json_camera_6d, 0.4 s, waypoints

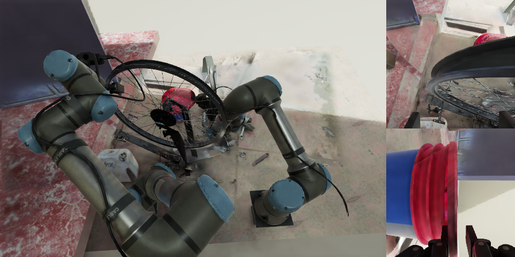R 3 -180 1348, -89 -29 36, -14 -57 -81, 23. L -322 -134 846, 1 5 100, 100 -6 -1, 88. Camera 1245, -2 -52 -85
{"right": {"position": [0.003, -0.180, 1.348], "rotation": [-0.442, 0.771, -0.458, -0.144, -0.565, -0.812], "gripper": 0.023}, "left": {"position": [-0.322, -0.134, 0.846], "rotation": [-0.056, -0.997, 0.048, 0.998, -0.057, -0.011], "gripper": 0.088}}

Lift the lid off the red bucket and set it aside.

{"right": {"position": [0.005, -0.182, 1.344], "rotation": [-0.442, 0.771, -0.458, -0.144, -0.565, -0.812], "gripper": 0.000}, "left": {"position": [-0.322, -0.134, 0.846], "rotation": [-0.056, -0.997, 0.048, 0.998, -0.057, -0.011], "gripper": 0.088}}
